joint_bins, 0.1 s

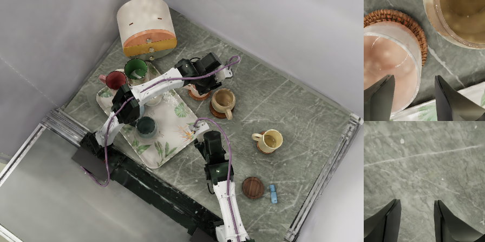R joints 45 76 65 -41 1 -21, 245 -84 185, 45 42 -78, 85 -48 24, 27. L joints -27 127 119 -54 6 13, 458 68 139, 38 -32 -87, -64 -77 0, 32. Camera -21 -125 1439, 22 15 -96, 56 -83 0

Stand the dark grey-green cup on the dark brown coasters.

135 135 132 130 132 134 74 129 126 127 126 128 127 137
